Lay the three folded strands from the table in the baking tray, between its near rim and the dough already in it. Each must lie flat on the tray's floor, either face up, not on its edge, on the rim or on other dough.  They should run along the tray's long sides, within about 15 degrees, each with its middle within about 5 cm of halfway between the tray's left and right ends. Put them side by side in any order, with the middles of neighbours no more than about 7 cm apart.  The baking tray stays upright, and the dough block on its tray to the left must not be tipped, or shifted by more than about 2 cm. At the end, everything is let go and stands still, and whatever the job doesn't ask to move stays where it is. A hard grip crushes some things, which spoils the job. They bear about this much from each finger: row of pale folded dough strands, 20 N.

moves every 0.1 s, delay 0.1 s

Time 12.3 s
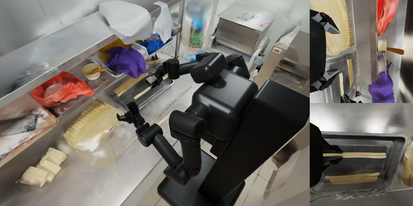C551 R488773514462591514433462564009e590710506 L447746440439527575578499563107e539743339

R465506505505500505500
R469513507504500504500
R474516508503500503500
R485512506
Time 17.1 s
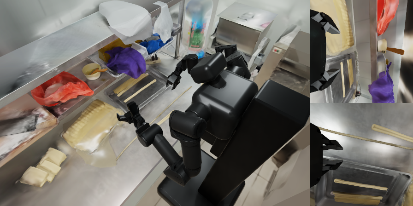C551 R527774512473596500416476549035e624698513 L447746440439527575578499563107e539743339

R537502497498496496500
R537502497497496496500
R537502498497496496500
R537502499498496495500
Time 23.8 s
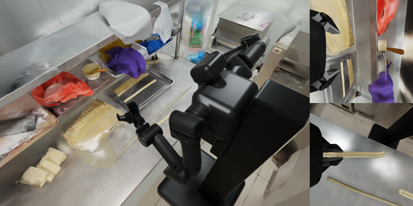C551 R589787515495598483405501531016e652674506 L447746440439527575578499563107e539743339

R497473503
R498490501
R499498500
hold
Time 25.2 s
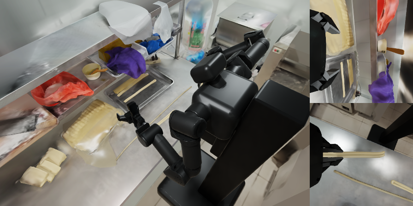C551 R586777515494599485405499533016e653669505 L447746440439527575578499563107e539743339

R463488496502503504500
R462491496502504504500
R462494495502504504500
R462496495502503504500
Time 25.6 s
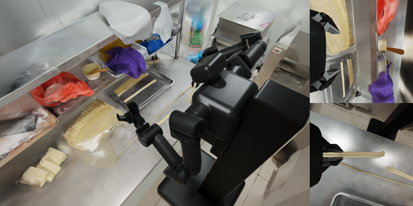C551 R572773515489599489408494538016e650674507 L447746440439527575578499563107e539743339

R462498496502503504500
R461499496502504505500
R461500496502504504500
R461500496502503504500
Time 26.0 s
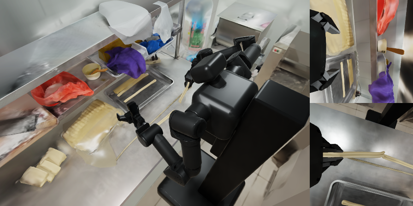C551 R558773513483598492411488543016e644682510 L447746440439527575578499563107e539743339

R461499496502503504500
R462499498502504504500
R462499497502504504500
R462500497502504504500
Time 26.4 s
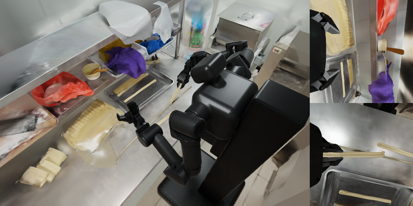C551 R543773512478598496414483547016e636692511 L447746440439527575578499563107e539743339

R462500496502504504500
R463500496502504504500
R463500496502504504500
R463501497502504503500
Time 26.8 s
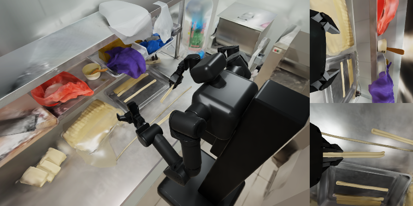C551 R528772511473596500418476552016e625701512 L447746440439527575578499563107e539743339

R463501496502504503500
R463500496502504504500
R463500496502503504500
R463500497502504503500
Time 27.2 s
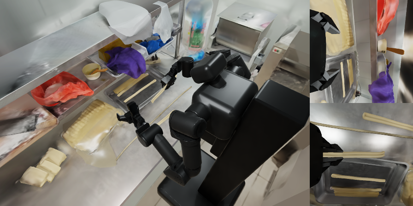C551 R513772510468595504422471556016e613707510 L447746440439527575578499563107e539743339

R462500497502504503500
R462500497503504504500
R463500497503504504500
R464501496502504503500
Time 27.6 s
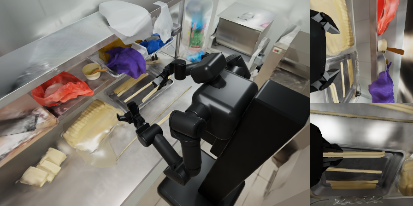C551 R499772509464593509427466559016e600711507 L447746440439527575578499563107e539743339

R463503498502504503500
R463506499502504503500
R467513501502503503500
R473517503502502502500
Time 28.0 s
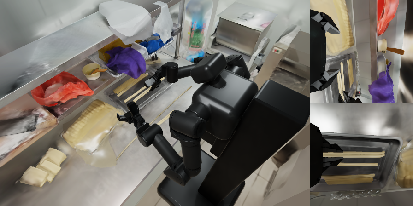C551 R484774508460591514432461562016e588714503 L447746440439527575578499563107e539743339

R484514503
R490514503
R492515503
R494516503500501500500
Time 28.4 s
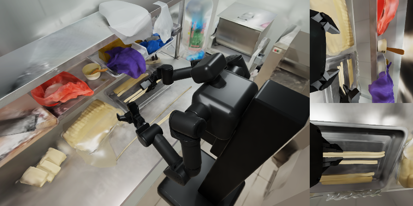C551 R478780510460590515433459562016e581716499 L447746440439527575578499563107e539743339

R495514501
R496511501
R497508500
R498507500
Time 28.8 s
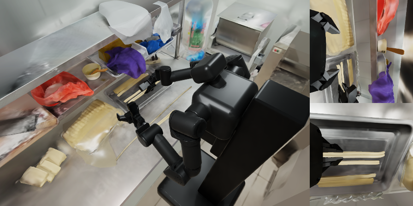C551 R476784511460590516434459563016e579717497 L447746440439527575578499563107e539743339

R498508500
R498508500
R498508500
R498506499
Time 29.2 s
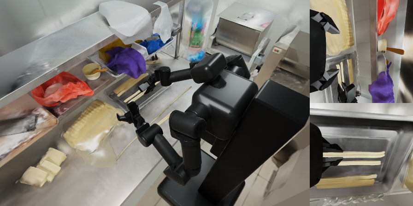C551 R475787512460590516434459563016e578717496 L447746440439527575578499563107e539743339

R499503498
R500502498
R500501498
R500501498
R499501498
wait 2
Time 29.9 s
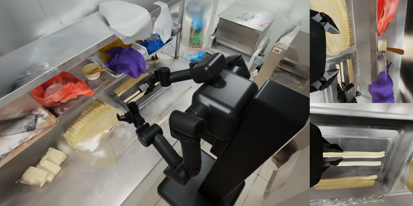C551 R475788511460590516434459563016e578717495 L447746440439527575578499563107e539743339

hold
hold
R500500500500500500520 L504502500498503500460
R500499500500500500520 L508505500495506500460
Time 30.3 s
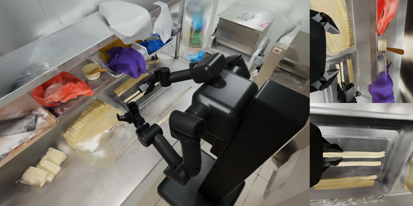C551 R475788511460590516434459563018e578718495 L448746440440527575578500563104e538742338

R500498500500500500515 L514508500492511501460e475491474
R500497500 L518510501490514501460e469488470
R504487498 L519512499488515501469
R507478496 L520511500488515501480
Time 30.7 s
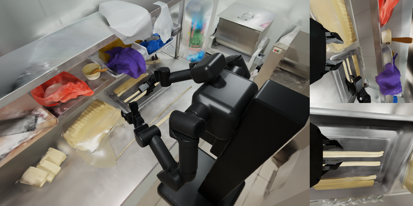C551 R475787511460590515434460563035e578717496 L453750440452536580587507549049e530739330

R513471497 L517508501490513502493
R518469497 L516507501491512501500
R518473499 L513506501493510501500
R521479502 L514507501492511501500
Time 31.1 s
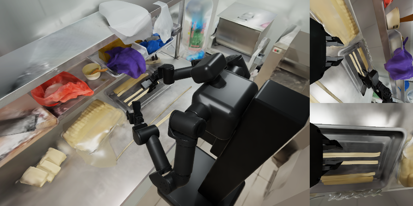C551 R481777509460590515434460564035e584715500 L460754440466547581594513531036e521735324

R527483507500500499500 L518510500490514501500
R532488512 L519509501489515501500
R532490513499500499500 L519510500489515502500
R534494513 L519510501489515502500
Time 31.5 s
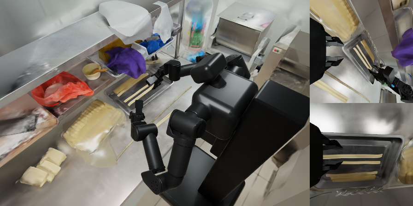C551 R491770512460591515434460563035e594712506 L467758440481558579598517511036e511731322

R533494513499500499500 L519511500488515501500
R533495513 L519510501489515501500
R533494513498500499500 L518510500489515502500
R533494513 L518511499488515502500
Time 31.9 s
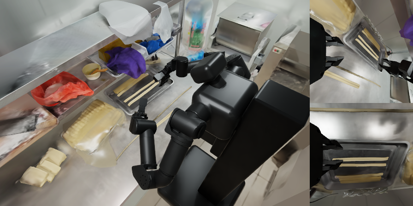C551 R504768517461591513433462564035e606709509 L475762440497570571598518487036e498725323

R533494514499500498500 L518510500489515501500
R533495514 L518510501489515501500
R533494514 L517511500489515502500
R533494514499500499500 L517511500489515502500
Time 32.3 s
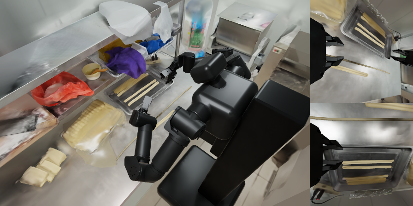C551 R517765523463592512432464565035e619704511 L483767440510581558592514464036e488721329

R533494513 L518512499488515501500
R533494514499500498500 L519513499488515501500
R534495514 L520514500489515502500
R533494515 L523518501490514501500
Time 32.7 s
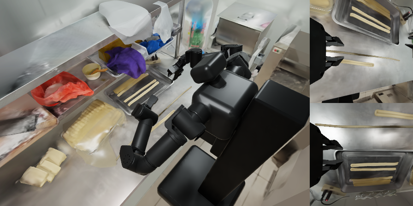C551 R529763528464593510432467565035e630697512 L491772439519589540582508443036e480718337

R531495513499501498500 L522519501491512501500
R521497508 L515514500494508501500
R513498505 L512512500496505500500
R509499503 L510513500498503500500
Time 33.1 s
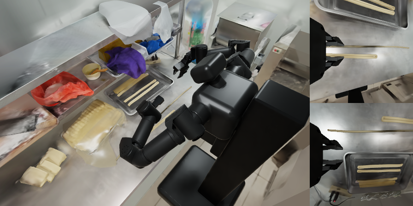C551 R539761533466594509432469566035e638690511 L498778439523593528573502432036e477718345

R508499503 L511513500498503500500
R507499502 L509511499
R506499502 L508508500
R504499501 L506507500
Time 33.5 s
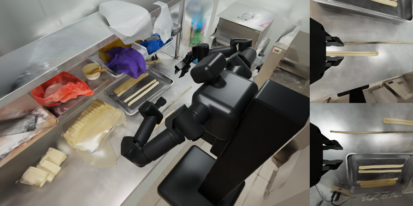C551 R542761534466594509432469566035e640688511 L501783439524594525571500430036e477719348

L506507499
L505507499
L504507500
L505506500
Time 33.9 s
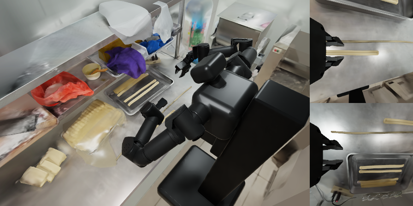C551 R542761534466594509432469566035e641687511 L503785439524594525571500430036e478720348

L504505500
L503503500
hold
hold
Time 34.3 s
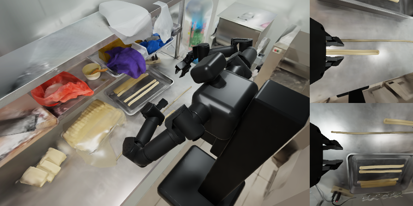C551 R542761534466594509432469566035e641687511 L504786439524594525571500430036e479721348

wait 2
L501502499
L501503498
L501506498
L500507499
L499508499
L500506500
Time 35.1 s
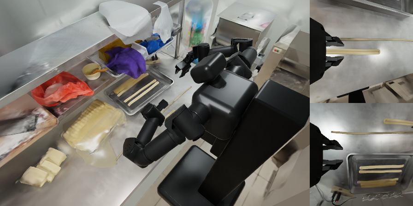C551 R542761534466594509432469566035e641687511 L504788439524594525571500429036e480721348

L501505499
L501504500
L500504500
L500503500
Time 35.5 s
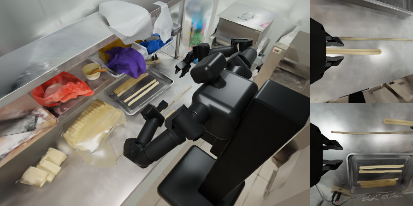C551 R542761534466594509432469566035e641687511 L504790439524594525571500430036e480722348

L500503500
L500500500
hold
L500499500
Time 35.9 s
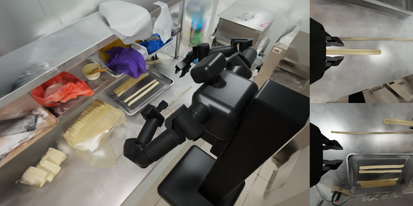C551 R542761534466594509432469566035e641687511 L504791439524594525571501429036e480722348

hold
L500499500500500500495
L500498500500500500495
L500498500500500500490
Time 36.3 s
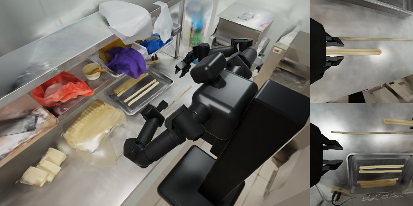C551 R542761534466594509432469566035e641687511 L504791439524594525571500429035e480722348

L500498500500500500490
L499499500500500500490
L499500500500500500490
L499500500500500500490
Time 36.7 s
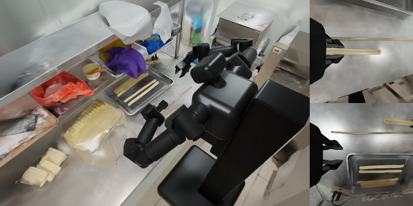C551 R542761534466594509432469566035e641687511 L505790439524594525571500429022e480722348

L499500500500500500491
L499500500500500500492
L499500500500500500494
L499492499
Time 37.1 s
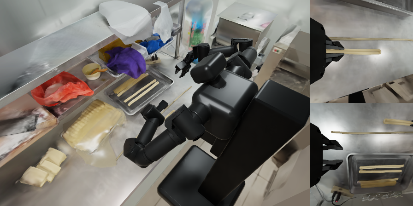C551 R542761534466594509432469566035e641687511 L505790439524594525571500429013e480722348

L500485499
L500472502
L500464502501500500506
L499475503
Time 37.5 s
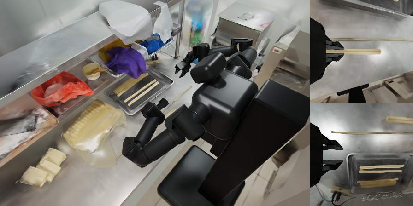C551 R542761534466594509432469566035e641687511 L505783439525594524571499429012e478720348

L499491502
hold
hold
L498496506
L497492511501500501500
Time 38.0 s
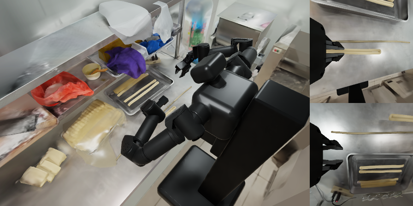C551 R542761534466594509432469566035e641687511 L504779439525594525571500429012e477719349

L494488523503500502500
L493486529503500503500
L491488534503500503500
L491490535503500503500
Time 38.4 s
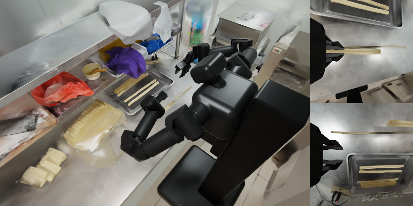C551 R542761534466594509432469566035e641687511 L501774448522594528571504430012e476719356

L491495535503500504500
L491497536504500504500
L491499536503500503500
L491499535503499503500
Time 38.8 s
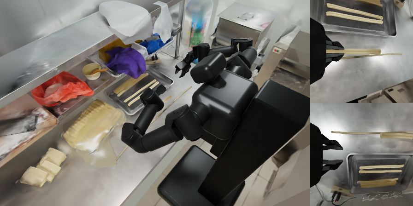C551 R542761534466594509432469566035e641687511 L497772462517593532571511430012e476718367

L491499536503500503500
L492500536503500503500
L490500536503500504500
L491499535503500503500
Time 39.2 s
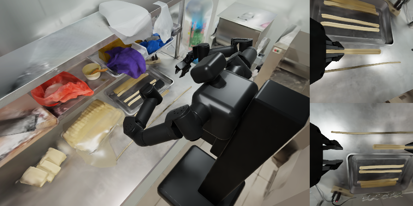C551 R542761534466594509432469566035e641687511 L493772476513593535571516431012e477718377

L491499535503499503500
L491499536504499504500
L491501536504500504500
L490503535503500503500
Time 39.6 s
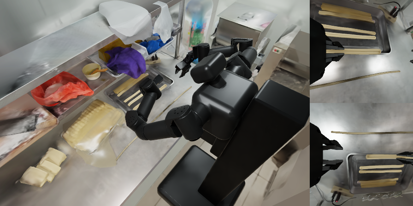C551 R542761534466594509432469566035e641687511 L489772490508591540570523433012e480717387

L490511531502500502500
L491516526502500502500
L494513515
L496513508
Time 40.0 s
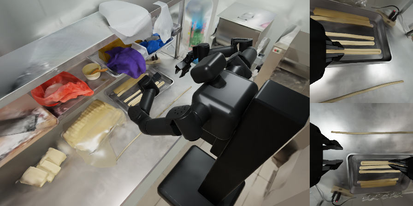C551 R542761534466594509432469566035e641687511 L486777501506590542570527433012e485716395

L497515507
L498516505
L500513504
L500510503
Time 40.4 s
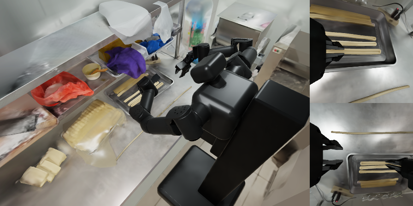C551 R542761534466594509432469566035e641687511 L484782503505590543570527434012e487716398

L501509502e500497504
L501508502e499496504
L499507502
L499507502
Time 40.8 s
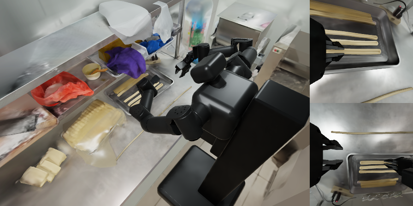C551 R542761534466594509432469566035e641687511 L483786504506590543570527434012e487716399

L501507503
L502505502
L503502501
L503501500
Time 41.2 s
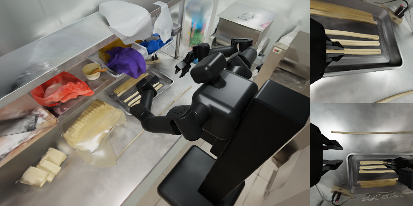C551 R542761534466594509432469566035e641687511 L482788504505590543570527434012e488716400

L503501500
L503501500
L502501500
L502500500
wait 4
L500500500500500500524
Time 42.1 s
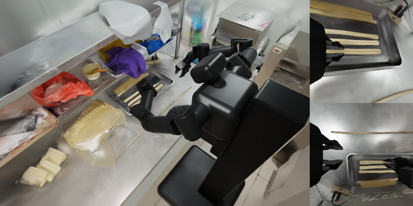C551 R542761534466594509432469566035e641687511 L483788504506590543570527434012e488716400

L500500500500500500524
L500498500500500500518
L500497500500500500505
L500487499
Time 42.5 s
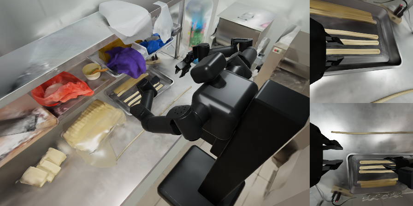C551 R542761534466594509432469566035e641687511 L484787504506590543570527433035e488716400

L500476498
L501460498
L502449498
L501450500e482480497
